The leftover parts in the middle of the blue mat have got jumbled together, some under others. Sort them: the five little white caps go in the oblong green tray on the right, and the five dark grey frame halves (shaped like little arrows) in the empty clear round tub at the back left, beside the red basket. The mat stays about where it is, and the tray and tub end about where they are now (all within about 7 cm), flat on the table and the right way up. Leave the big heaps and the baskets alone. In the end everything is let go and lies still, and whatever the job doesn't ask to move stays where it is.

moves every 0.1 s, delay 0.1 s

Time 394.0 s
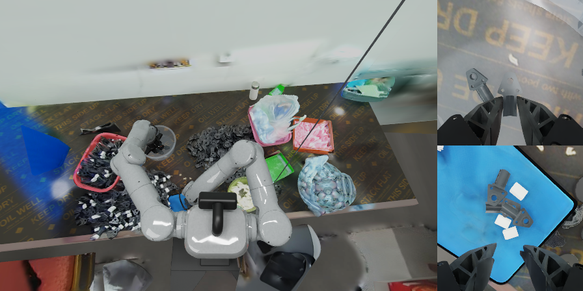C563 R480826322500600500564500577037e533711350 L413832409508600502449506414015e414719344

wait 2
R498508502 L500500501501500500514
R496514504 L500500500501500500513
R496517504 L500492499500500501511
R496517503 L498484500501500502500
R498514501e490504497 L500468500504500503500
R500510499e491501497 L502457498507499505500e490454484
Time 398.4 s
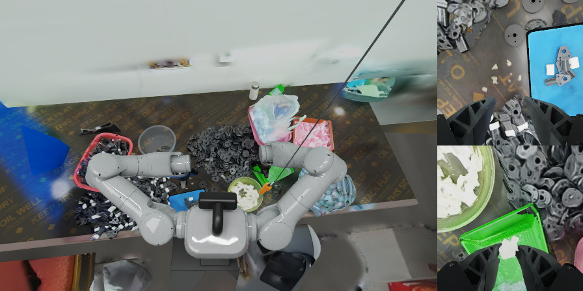C563 R570810373502600509493492599024e594685327 L461812353498600505514505401037e399704329

R545543503 L535528449496485499500e525521533
R527544499e512534511 L529529451497490499500e531513534
R515540497e508533511 L519527459498496501500e533509531
R504529498 L509519474
R501520499 L505513485
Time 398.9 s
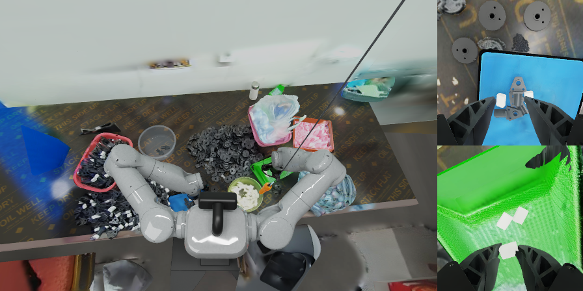C563 R587829374503600509494491599024e600697330 L475824333500600501532500405037e410712341

R499510500 L503507493e513497509
R498504500 L501503496e510493506
R498500501
hold
hold
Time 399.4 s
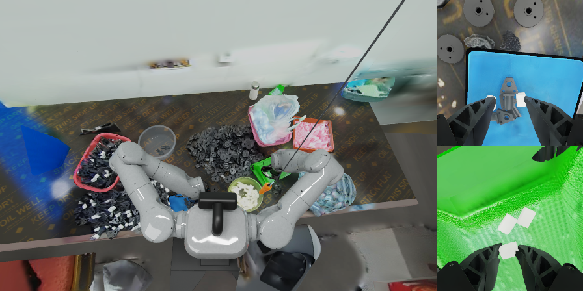C563 R587833374503600508494492599024e600700332 L475826330500600500532500405037e415713345

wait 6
R500500501500500500514 L502507502
R500500500500500500511 L504514503
R500493500500500500508 L503517502e521499512
R500485499 L503517501e525495513
R496470499 L499513503
R492459499 L498510502
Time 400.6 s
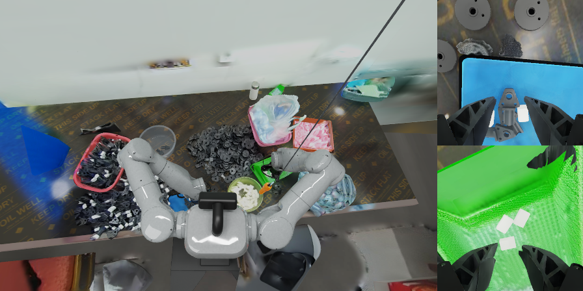C563 R586828374502600508493492599034e600697330 L478832331501600500532500405037e422713349

R481455502 L499508499e516494506
R473456501 L499507499e520490508
R469465501 L497504502500501501463
R470474502e497491496 L498502502500500501463
R478485500e499498499 L499500502500500500477e512491503
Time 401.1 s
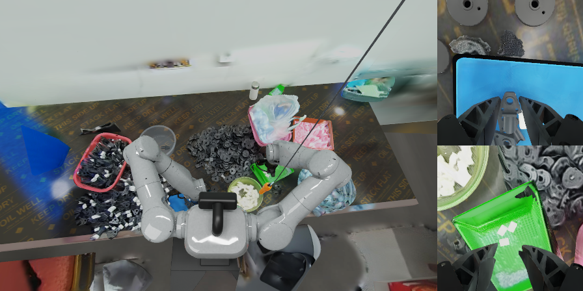C563 R575809375503600509494492599034e598685324 L477836331500600500531500405023e428711351

R484491500 L499500501500500500478e515489503
R493497499 L497494502501500501478
R498499499 L498487502
L492474509
R501501498 L487465517e479461479
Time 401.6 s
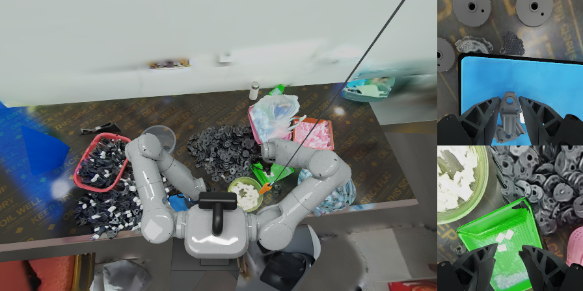C563 R569805375502600509493491599034e597684324 L476832331500600500531500405023e430704349

L475462533501499497490
L466462544501499496490
L460468548502497497490
L462473549502498497490
L470482536501498498490
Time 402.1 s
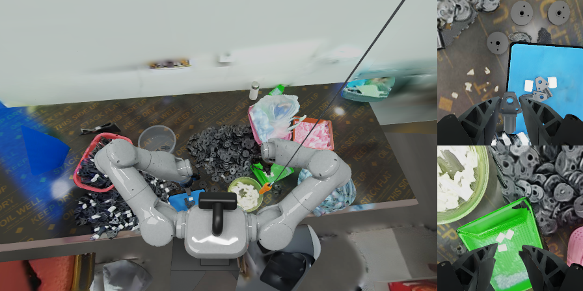C563 R569805375502600509493491599034e597684324 L463815348506600498530497405023e414688334

L479488527502497499490e487497485
L491495511e492501493
L497498505
hold
hold
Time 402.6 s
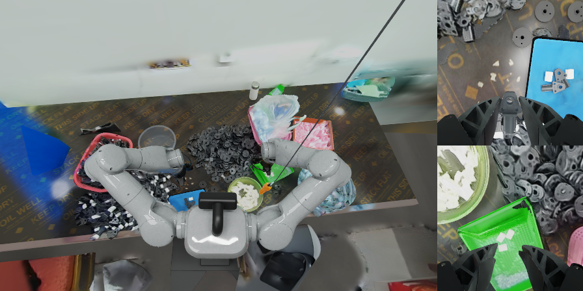C563 R569805375502600509494491599034e597684324 L456810357507600500532498405023e409685327

R491499495 L495496510
R482498491 L491492519501500501490
R462496483499489499500 L482485539504500502490
R448496477499479499500 L476480552505500503490
R438498471498467498500 L469477564507499504490
R435500469498460498500 L467477566507499505490e504502505
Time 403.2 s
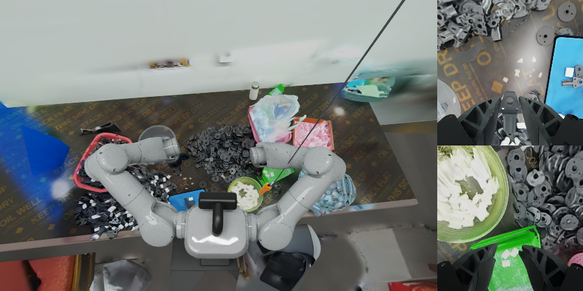C563 R553804367503600507474493596034e591682328 L449804373505600504531502405023e411683327

R434503467497455498500e460499523 L464482568508498505490e503508510
R437505468497453498500e457503523 L466488567508498504490
R438508469497453499500 L463500565507499504490
R441509470497453498500 L463508565506499504490
R441511469497452498500 L466531554503499503490
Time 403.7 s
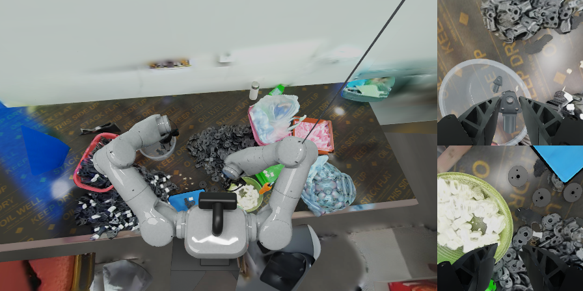C563 R522807352501600505412499547034e568681339 L432798408497598517531517407023e415688334

R440513471498452499500e447514513 L471547547502500502490e511553533
R439516469497454500500e447520512 L479560528e508557527
R436519466497456501500 L488563518
R439522467498462500500 L495555508
R441525467498467500500 L497546503
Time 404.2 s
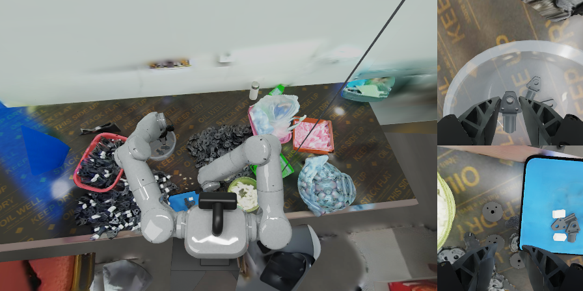C563 R492815338501600502406501467034e541688344 L421821426495598520531520407023e421710348

R452524472499480501500e464539505 L499532501
R462522476499491501500e476540506 L500523500
R474518480498497501500 L500511501
R482513486 L501505500
R491506494
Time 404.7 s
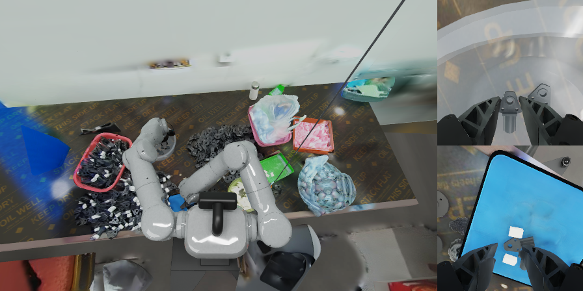C563 R472825327500600500417500444034e524703345 L420833426495598519531520407023e424721350

R497502498e500506502 Le505498502
Re502504502 Le505498502
R498499499
R497499499
R498499499
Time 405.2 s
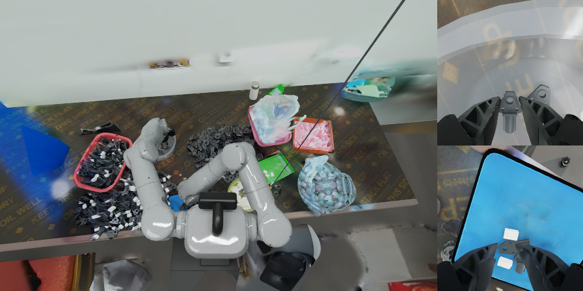C563 R471826326500600500417500444034e523705345 L421834426495598519531520407023e426721351

R498499499
R498499499
R498499500
R498499500
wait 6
R502507497 L500500500500500500514
R504514494 L500500500500500500511
R506518493 L500490500500500500508
R506517494 L500480499
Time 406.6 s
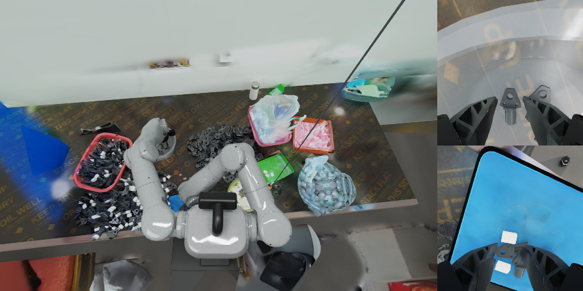C563 R472829325499600500417500444034e522707346 L421833426495598520531520407033e425719350

R504514496 L499462494
R502511498e500512502 L499451488
R501509499e501510502 L501447478
R501508499 L503451468
R501505500500500500467 L504464462
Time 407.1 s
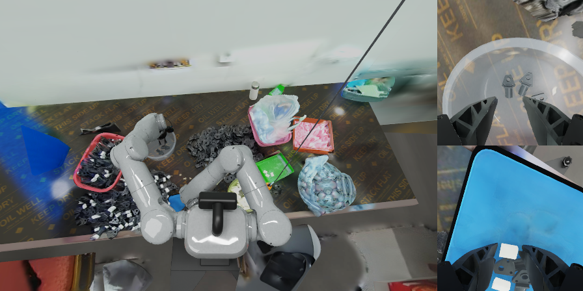C563 R472835324500600500417500443034e521712346 L421813419494598520531520407033e419702344

R501502500500499500467 L505473462
R501501500500500499479 L504485470
R501501500500500499479 L503491480
R502495501500500500479 L500496490
R503489501 L499499496
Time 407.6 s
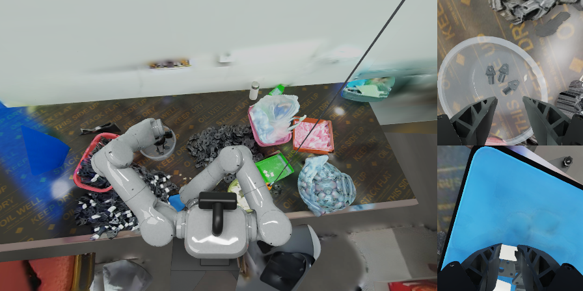C563 R472835324500600500418500443022e522711346 L423803405495598520531520407033e412689333

R508478508
R513471515
R524468530499513501490 L498500500
R532467539498525502490 L498500500
R538471548498535502490
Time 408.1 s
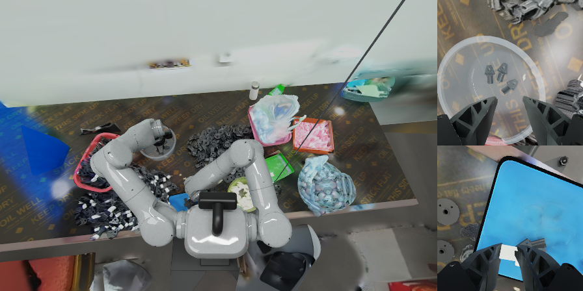C563 R480823332499600498411498454022e534703348 L423803405495598520531520407033e411688332

R540474549497541502490
R540480547497537502490
R537483543498531501490
R528489531498520500490
R518493522499511500490
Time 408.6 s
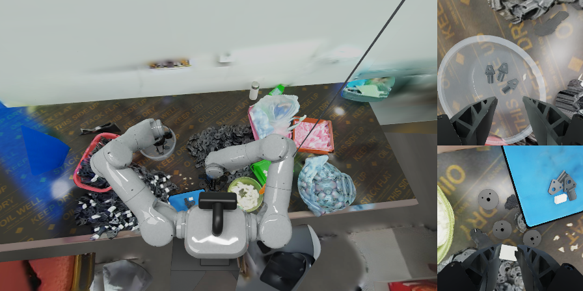C563 R498812353493600495401494512022e561695349 L423803405495598520531520407033e411688332

R510497509500505500490
R504499504
hold
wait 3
R511499504 L504500492500500500505
R520497509500502499490 L508499485500500500505
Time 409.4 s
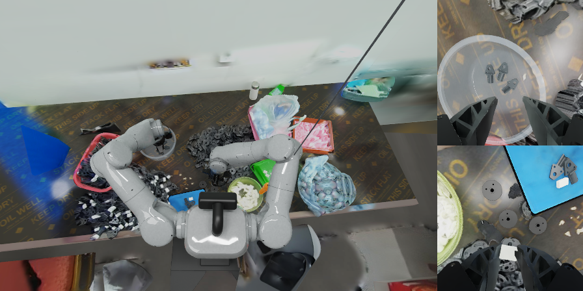C563 R502810357493600495402494519022e567694347 L423803404495598520531520407034e411688332

R538494516501504498490 L518499471499507501500
R552492521503505498490 L524500461498514502500
R564492524503508497490 L531503450495523503500
R567492524504510497490 L534504445494530503500
R570495524505510497490e548501474 L535507442493535503500e502489491
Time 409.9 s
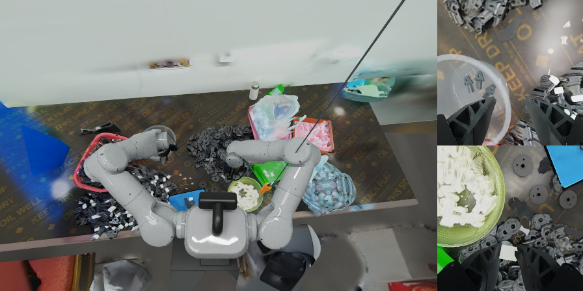C563 R526807367496600500404497528022e581691340 L433803387495598517506517402037e410683327

R570497521504510497490e547506473 L534510441492538503500e503492496
R570503518503510498490 L535514442492539502500
R570506519504509498490 L533516443492540502500
R569516517502507498490 L532520443493538501500
R567524515501505499490 L531524442493536500500e515508521
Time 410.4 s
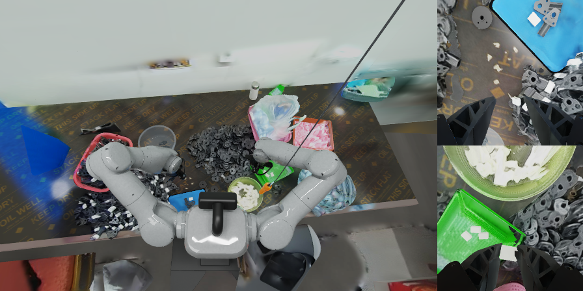C563 R562808377502600508409499541022e601694328 L449810359498600508440505420037e415679327

R555536509500503500490e519526493 L529526444493530500500e513516525
R543544504e512530501 L527527449494524499500
R525544500 L521525458496514499500
R513539499 L515522465497507500500
R504529498 L510516476498503499500
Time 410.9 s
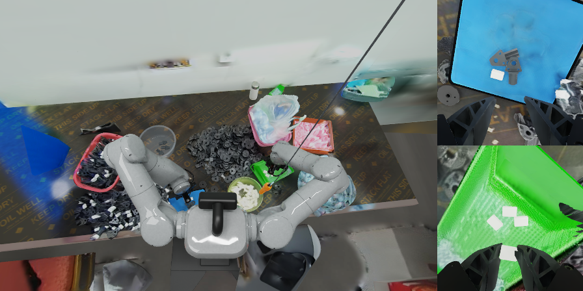C563 R584826382502600509410498544022e607704326 L460822336499600501413500451037e423686339

R501520498 L506512483
R499510499 L503506491
R499503500 L502502494
L502500498
L502500498
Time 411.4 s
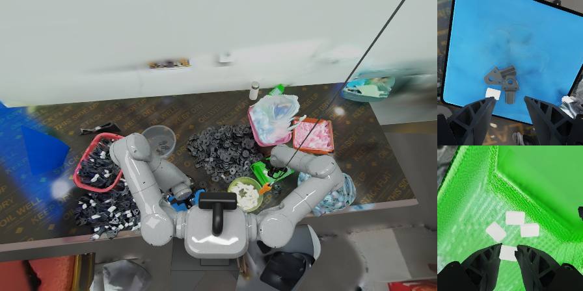C563 R585833381503600508410499544022e606708329 L462826331500600500412500452037e425692343

L501500498
L501500498
L501500498
L501500498
L501500498
L501500498
L501500498
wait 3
R500500500500500500514 L503506495
R500500500500500500511 L505511492
R500493499500500500508 L505512491
R500485499 L504511494
R496470497 L502510497
R492459496 L500510499
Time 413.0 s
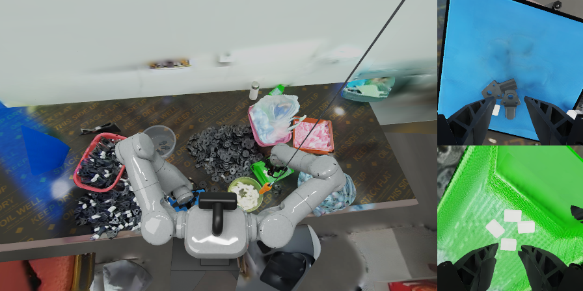C563 R584828381503600508410499544032e606706327 L464831327501600500412500453037e427697347

R482454494 L500508501
R476455491 L500507502
R474465489 L500504502501501501463
R474473490 L500501502501501500463
R480483492 L500500501500500500477
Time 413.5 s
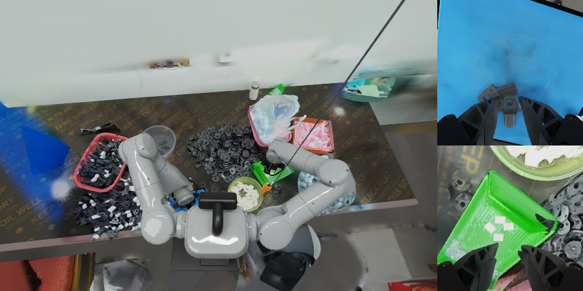C563 R574809376503600508410499545032e608697320 L464834327500600500412500453023e428701348

R486489495 L500500501500499500478
R494495497 L499493502500499500478
R498498499 L499487503
L495475512500498500490
L492467519500497500490
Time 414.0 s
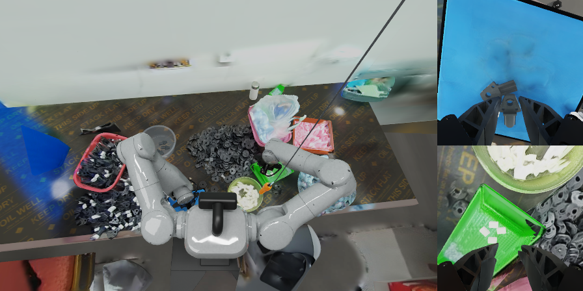C563 R569806375502600508410499544032e608694320 L464830327500600499412500453023e426697345

L485464540502487498490
L479465552502478496490e458473454
L477470561502475497490e461486459
L479474558501477497490
L484482544502485497490
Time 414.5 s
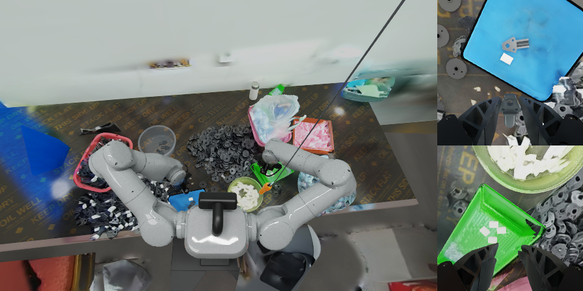C563 R569805375502600508410499544032e608694320 L456815347505600498429502430023e412684330

L488488531502492499490
L494495513500496500490
L498497507
L500499502
L499499502
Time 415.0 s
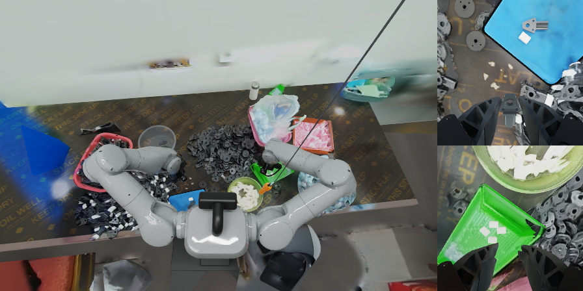C563 R569805375502600508410499544032e608694320 L452811357507600500437504422023e409683326

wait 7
R491499497 L497496509
R482498493 L493492517501500500490
R463498487500496500500 L485485537504498502490
R450498482499493500500 L479480549505497503490
R439499477498489499500 L475477561507496504490
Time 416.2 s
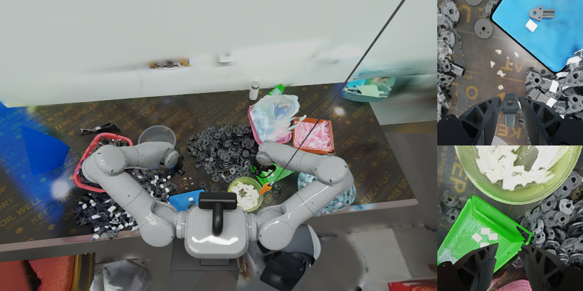C563 R559804371502600508410499543032e603693324 L448807367505600502438505421023e409682326

R435501476498487499500 L472477564507495504490e500505505
R432504474497484500500e461505534 L470481566507495504490e500511510
R432507475497483500500e458510533 L470486566508495504490
R432510475497483500500 L469497564507495504490
R432511476497482500500 L468506563506496504490
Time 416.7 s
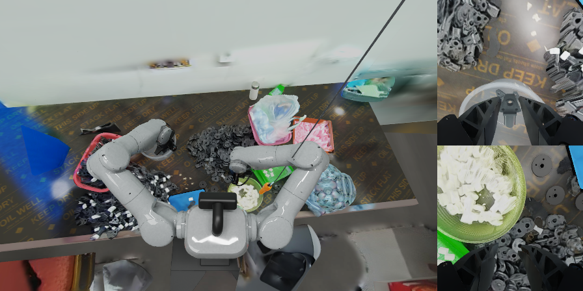C563 R526806360502600505402501520032e584693339 L434797400498599515445511417023e412686330

R433513476497482500500 L470528555504497503490
R433515476498483501500 L475544548503498501490e511549534
R434518475498484501500 L483556529e510552528
R435520474497485501500 L491558518
R438522474497487501500 L498551508
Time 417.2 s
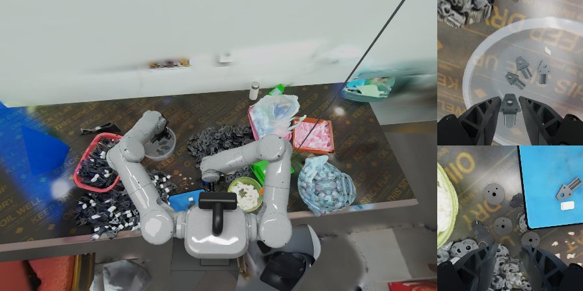C563 R493813350501600502400501490032e555700350 L421814423495598521448515416023e418704344

R442524475498490501500e437518495 L499543503
R454524478499494500500e445514491 L501530501
R466523483500497499500 L502522500
R478518488 L503511501
R486513490 L503505500
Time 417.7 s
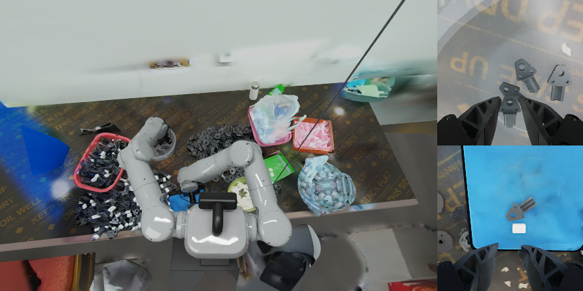C563 R469824340500600500402500478032e530709349 L420830425494598520448514416023e422716349

R495507496e489500496 L504501501e507498503
R499503498e494496497 L504501501e507498503
R500500503
hold
hold
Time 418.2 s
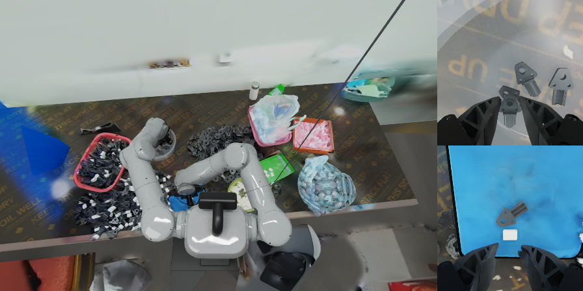C563 R467826338500600500402500478032e526711348 L420831425495598520448514416023e423717349

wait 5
R501507497 L500500500500500500514
R501514495 L500500500500500500511
R502517494500499500500 L500491499500500500509
R501517495 L500483499
R501514497e491503496 L500467493
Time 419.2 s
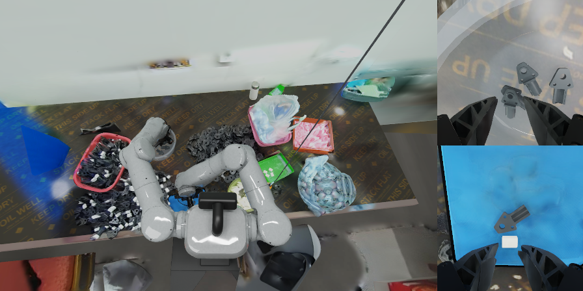C563 R467831337500600500403500477032e524713348 L421828425495598520447515416033e423714349

R500511498e491501496 L499456487e490459486
R501507501 L502453478e485453478
R501506500 L503456468
R500504499500500500469 L504468462
R500502499500500500469 L505477464
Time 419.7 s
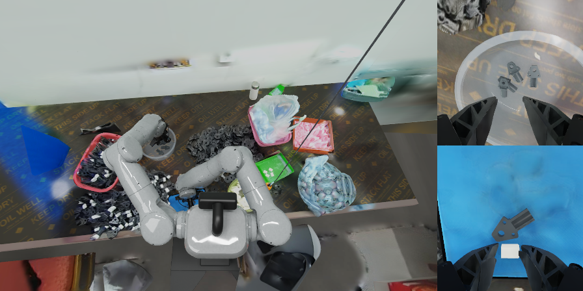C563 R467835336500600500403500477026e522715346 L422808415494598520448515416033e416696340

R499501500500500500480 L504488472
R500501500500500500480 L503493481
R501495500500500500480 L501497490
R502489500 L500500495
R507478505 L499501498
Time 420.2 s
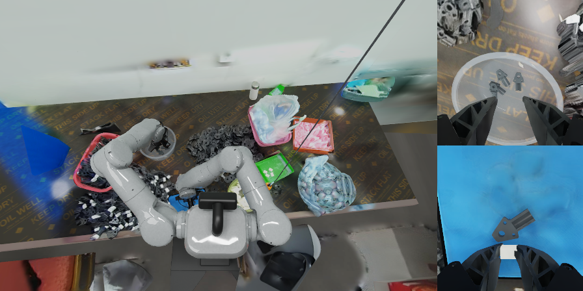C563 R467835336500600500403500477021e523713347 L423803405495598520448515416033e412688332

R513471509 L499501499
R527467519500508502490
R537466525499516503490
R546469531498523503490
R548472533497527503490e561474502
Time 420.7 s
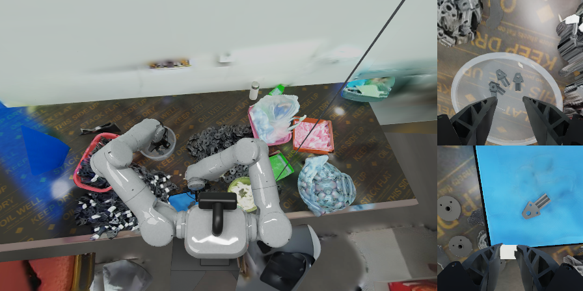C563 R480820343498600498400498493021e538702349 L423803405495598520448514416033e412688332

R547478531497525502490e556479497
R544481530498520502490
R532488521498513502490
R521492514499507501490
R510496505
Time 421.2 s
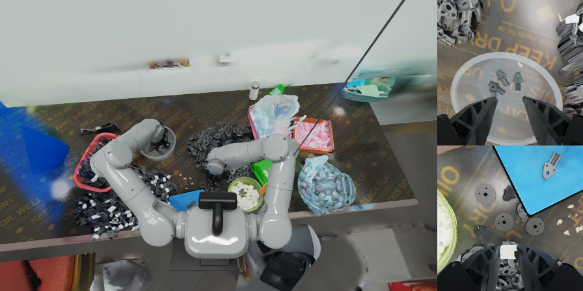C563 R500811356493600495404494527021e562694348 L423803405495598520448514416033e412688332

R504499501
hold
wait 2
R510499503 L504500493500500501495
R518497507501501499490 L508499486500500500495
R535494515502503498490 L517499473499495499500
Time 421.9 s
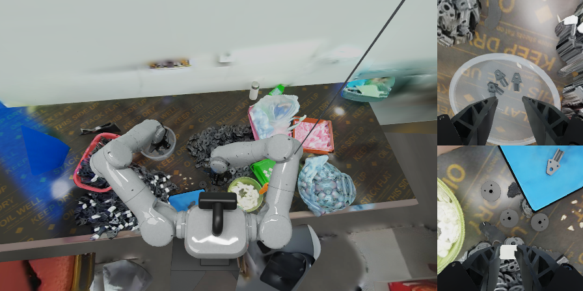C563 R504810358493600495404495528021e567693346 L424803403494598520448514416030e411687331

R548492519502503498490 L521499464499490498500
R560492523503505498490 L529501453497483496500
R564492523504506497490 L531502448496477496500
R566493522504506497490e546499476 L535504447495473496500e484508488
R566495521504506497490e546503474 L535506447495470496500e480517491
